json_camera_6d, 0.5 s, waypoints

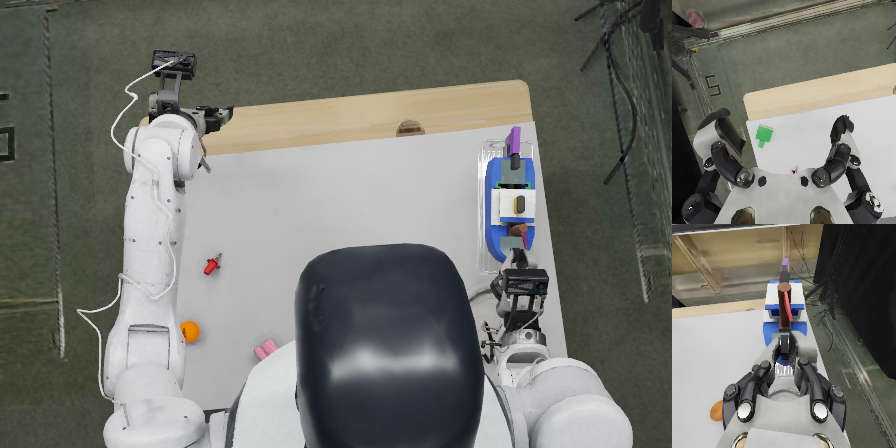R 313 52 1454, 2 -91 42, 100 2 1, 11. L -251 -205 1479, 4 -41 91, 100 7 -1, 120. Camera 1625, 0 -16 -99
{"right": {"position": [0.313, 0.052, 1.454], "rotation": [0.017, -0.423, -0.906, 1.000, 0.025, 0.007], "gripper": 0.011}, "left": {"position": [-0.251, -0.205, 1.479], "rotation": [0.063, -0.908, -0.415, 0.997, 0.072, -0.008], "gripper": 0.120}}

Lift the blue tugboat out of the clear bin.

{"right": {"position": [0.289, 0.043, 1.428], "rotation": [0.019, -0.036, -0.999, 0.992, -0.124, 0.024], "gripper": 0.000}, "left": {"position": [-0.251, -0.205, 1.479], "rotation": [0.063, -0.908, -0.415, 0.997, 0.072, -0.008], "gripper": 0.120}}
